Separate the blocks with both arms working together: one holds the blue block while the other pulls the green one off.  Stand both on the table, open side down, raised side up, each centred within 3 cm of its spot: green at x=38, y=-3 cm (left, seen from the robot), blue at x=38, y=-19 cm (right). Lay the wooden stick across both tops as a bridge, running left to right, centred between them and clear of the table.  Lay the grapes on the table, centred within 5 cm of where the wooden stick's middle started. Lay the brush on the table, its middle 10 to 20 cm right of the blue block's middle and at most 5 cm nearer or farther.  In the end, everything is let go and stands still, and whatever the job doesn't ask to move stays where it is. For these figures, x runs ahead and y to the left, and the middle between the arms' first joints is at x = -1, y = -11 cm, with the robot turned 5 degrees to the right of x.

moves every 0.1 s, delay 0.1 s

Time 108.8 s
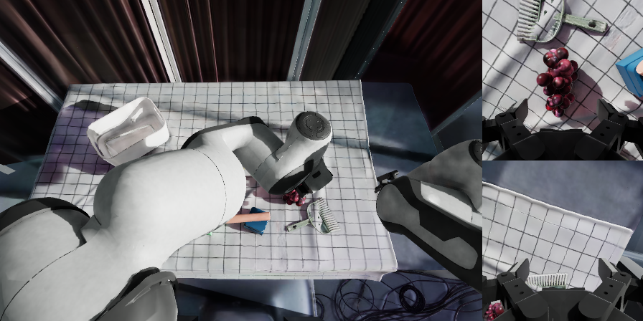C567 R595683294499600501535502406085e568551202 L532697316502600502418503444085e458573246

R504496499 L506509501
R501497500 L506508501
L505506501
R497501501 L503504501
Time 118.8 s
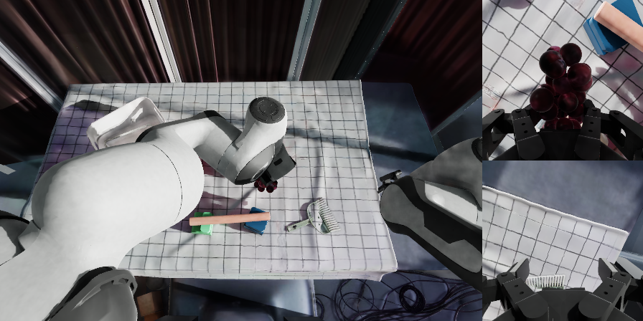C567 R596682293500600501534501406085e569551201 L506694322500600501419500442042e449567243

L420496491
L420498492
L421499493
L422500494
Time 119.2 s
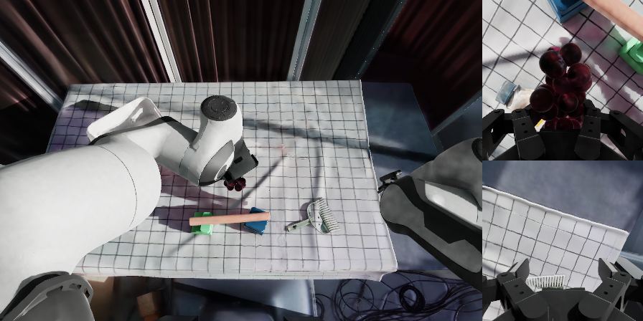C567 R596682293500600501534501406085e569551201 L484694323500600500419500442042e441563239

L423501494
L423501494
L424502494
L425502494
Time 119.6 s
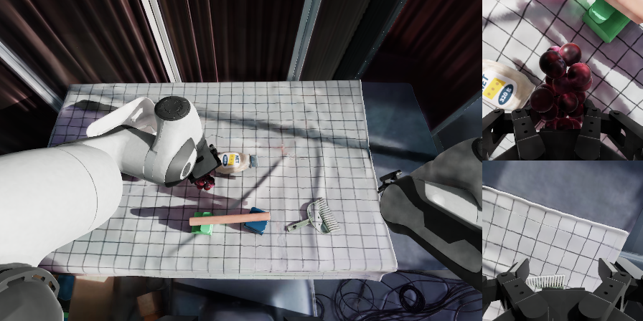C567 R596682293500600501534501406085e569551201 L461696325500600500419500442042e435561237

L426503495
L427503495
L432507496
L437511496
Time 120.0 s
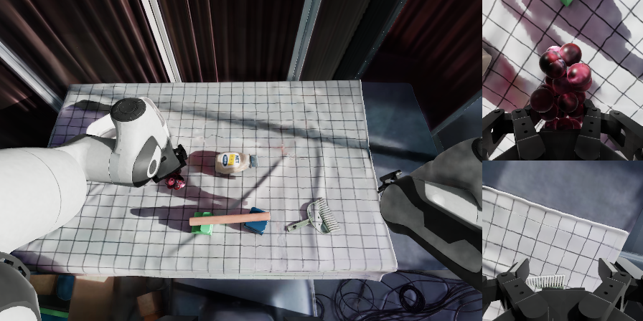C567 R596682293500600501534501406085e569551201 L438698325500600501419500442042e429561237

L449519496
L458526497
L474532497
L486535497
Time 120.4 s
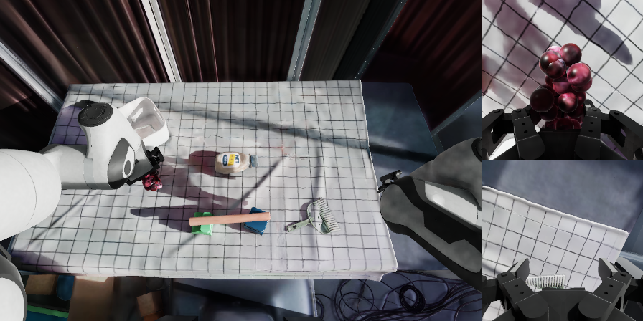C567 R596682293500600501534501406085e569551201 L421703325500600501419500442042e425563239

L495531499
L499525500
L499517501
L497511501
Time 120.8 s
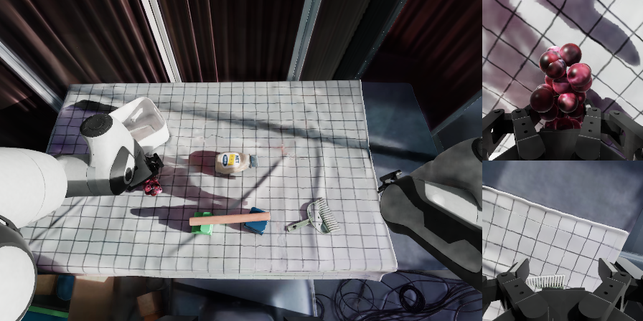C567 R596682293500600501534501406085e569551201 L419712324501600501419501441042e422567244

L497507501
L496506500
L496505500
L497505499
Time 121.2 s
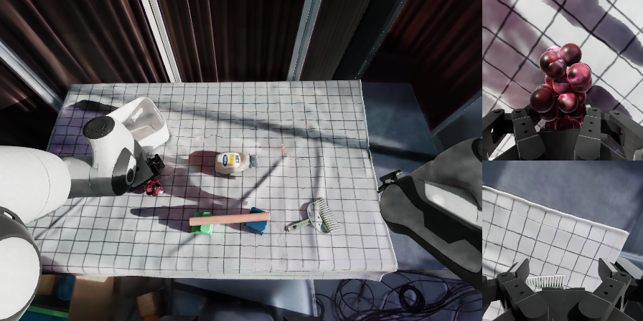C567 R596682293500600501534501406085e569551201 L420714325501600501419502441042e422568246

L497504499
L497504499
L497503499
L497502499
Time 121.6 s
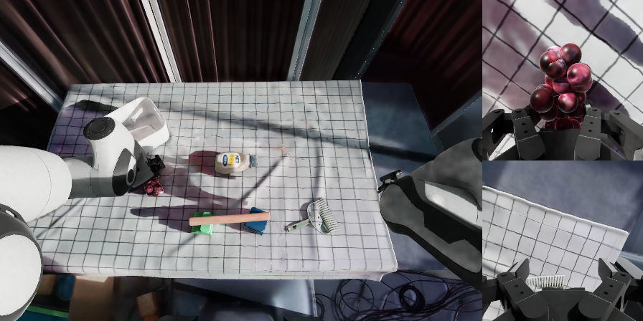C567 R596682293500600501534501406085e569551201 L420715325502600501419502441042e422569246

L497502499
L497501499
L497501499
hold
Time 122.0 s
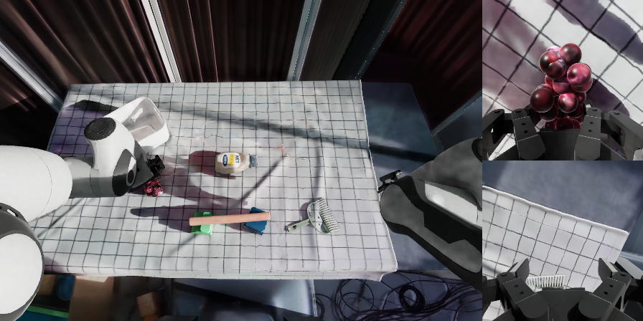C567 R596682293500600501534501406085e569551201 L419715325501600501418501442042e422569247

hold
hold
hold
L500500499500499500540
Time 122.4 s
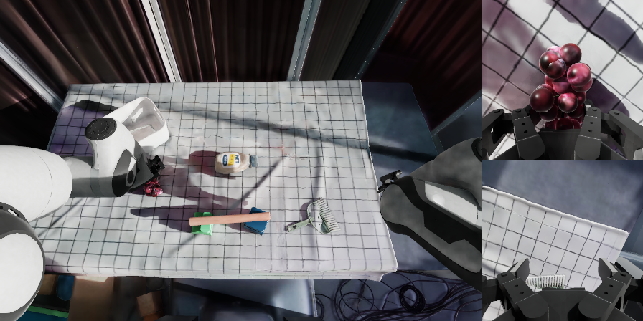C567 R596682293500600501534501406085e569551201 L419715325500600501418501442042e422569247

L500500499500500500540
L500500499500500500540
L500500499500500499536
L501500499500500499527
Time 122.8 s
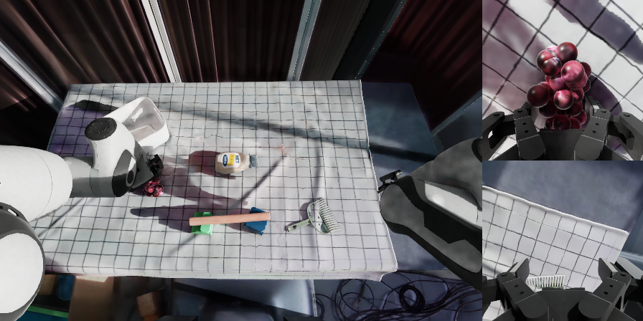C567 R596682293500600501534501406085e569551201 L419715325500600501418500442062e422569247

L501500499500500499518
L501500499500500499510
hold
hold
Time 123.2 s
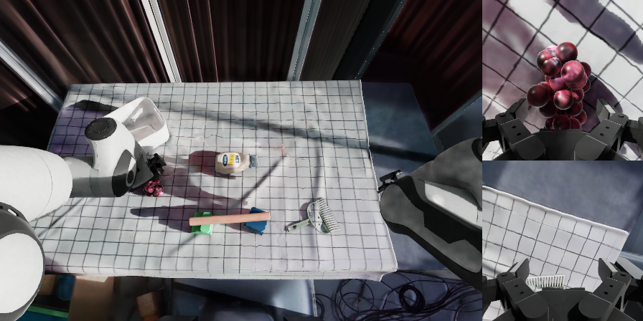C567 R596682293500600501534501406085e569551201 L418715325500600501419500442085e422569247

hold
hold
hold
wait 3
L500489500
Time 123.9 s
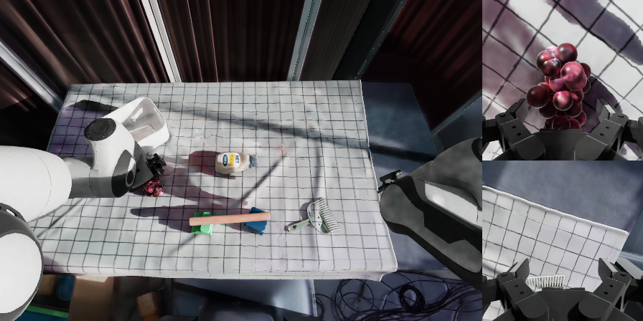C567 R596682293500600501534501406085e569551201 L419715325500600501419501442085e421569246

L500477500
L499460500
L499445498
L498439496
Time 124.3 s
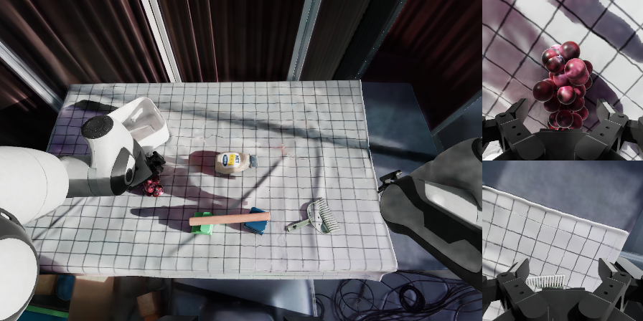C567 R596682293500600501534501406085e569551201 L419711326501600502419502442085e422567244

L499440494
L499451492
L499461490
L500476489
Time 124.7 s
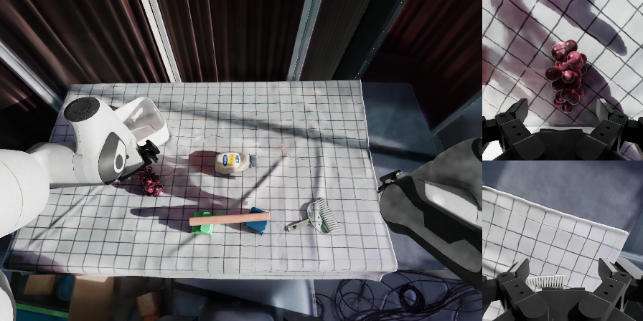C567 R596682293500600501534501406085e569551201 L419695327501600503419503442085e424561235

L500486490
L500493490
L500495491
L500495492
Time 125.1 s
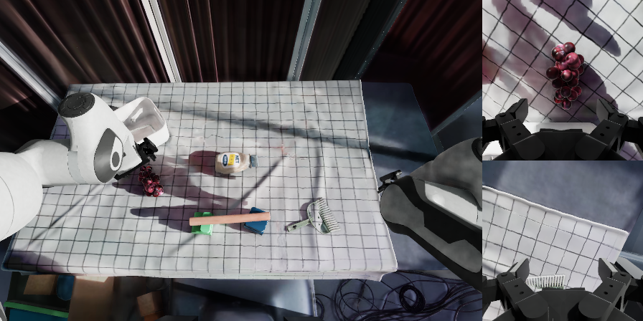C567 R596682293500600501534501406085e569551201 L419693326501600503419502442085e425559233

L500494493
L499494495
L499495496
L500496498
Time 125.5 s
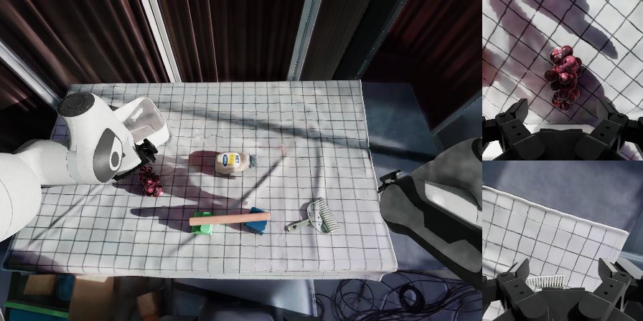C567 R596682293500600501534501406085e569551201 L419692325501600501419501442085e425559232

L500499499
hold
hold
hold
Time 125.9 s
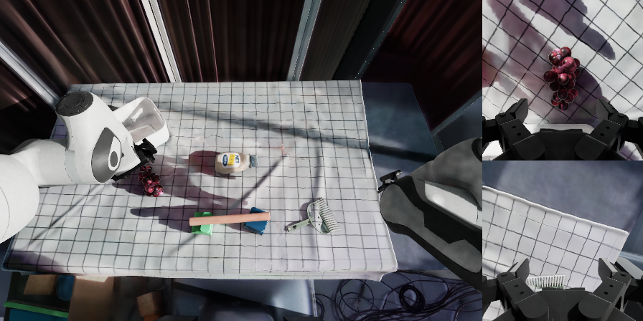C567 R596682293500600501534501406085e569551201 L419691324501600501418501442085e425558231

hold
hold
hold
hold
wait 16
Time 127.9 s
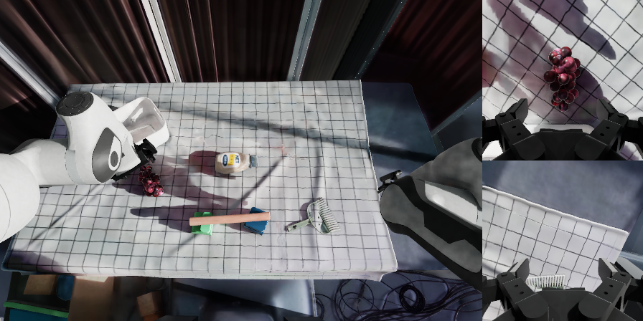C567 R596682293500600501534501406085e569551201 L419692325501600501419501442085e425558231

hold
hold
